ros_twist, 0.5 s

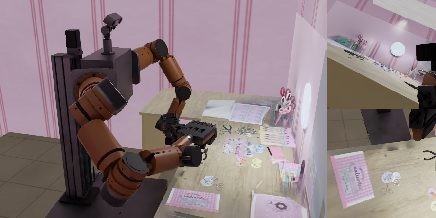R 483 -189 139, -13 26 -96, -86 -51 -3, 51, tips -96 -73 150, -104 -125 153, -80 -143 151, -37 -90 43, -19 -109 35. L 430 122 75, 98 -21 -1, -7 -37 92, 0, tips -100 87 135, -85 95 132, -44 81 109, -37 91 42, -18 109 34. Base. Camera 581 -1640 856, -15 93 -34, 99 16 0

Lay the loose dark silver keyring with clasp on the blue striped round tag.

right_twist: {linear: {x: -0.004, y: 0.018, z: 0.013}, angular: {x: 0.06, y: -0.03, z: 0.03}}
right_gripper: {position: 0.050}
right_thumb: {thumb_x: 0.000, thumb_y: 0.000, thumb_z: 0.000}
right_index: {index_x: 0.000, index_y: 0.000, index_z: 0.000}
right_middle: {middle_x: 0.000, middle_y: 0.000, middle_z: 0.000}
right_ring: {ring_x: 0.000, ring_y: 0.000, ring_z: 0.000}
right_little: {little_x: 0.000, little_y: 0.000, little_z: 0.000}
left_twist: {linear: {x: -0.003, y: -0.001, z: 0.054}, angular: {x: 0.01, y: 0.02, z: -0.10}}
left_gripper: {position: 0.000}
left_thumb: {thumb_x: 0.000, thumb_y: 0.000, thumb_z: 0.000}
left_index: {index_x: 0.000, index_y: 0.000, index_z: 0.000}
left_middle: {middle_x: 0.000, middle_y: 0.000, middle_z: 0.000}
left_ring: {ring_x: 0.000, ring_y: 0.000, ring_z: 0.000}
left_little: {little_x: 0.000, little_y: 0.000, little_z: 0.000}
cmd_vel: {linear: {x: 0.000, y: 0.000}, angular: {z: 0.000}}
